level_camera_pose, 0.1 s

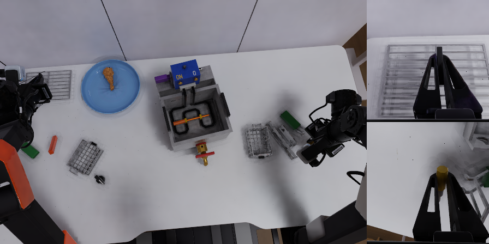R 401 800 155, -1 100 -2, -61 1 80, 10. L -459 762 357, -5 52 85, 100 -1 6, 6. Camera 837, 0 96 27, 100 0 0
R600700289499600498439501580010 L385690339495552585600499506006

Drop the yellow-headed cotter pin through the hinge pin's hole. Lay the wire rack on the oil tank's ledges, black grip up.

R601698289500600500439500580000 L385688339494550586600500507000
